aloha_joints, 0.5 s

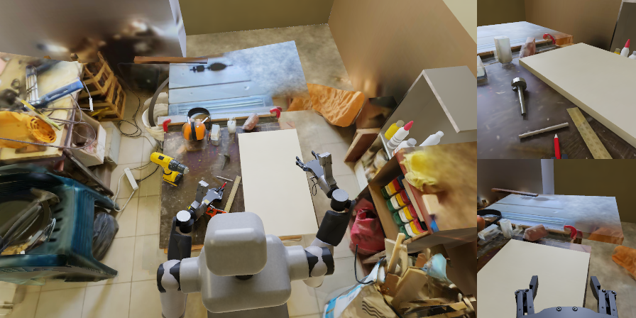R joints -4 10 35 -125 0 47 50, 465 -325 182, 93 26 -26, 27 -96 -3, 70. L joints 17 12 6 -116 1 30 -35, 420 75 11, 68 -60 -41, -64 -77 6, 7. Camera -110 5 1260, 48 -2 -87, -9 -100 -3
[0.301, 0.209, 0.104, -2.027, 0.009, 0.517, -0.606, 0.09, -0.078, 0.176, 0.608, -2.178, -0.006, 0.814, 0.880, 1.00]

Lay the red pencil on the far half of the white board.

[0.283, 0.215, 0.095, -2.109, 0.002, 0.626, -0.619, 0.00, -0.078, 0.176, 0.608, -2.178, -0.006, 0.814, 0.880, 1.00]
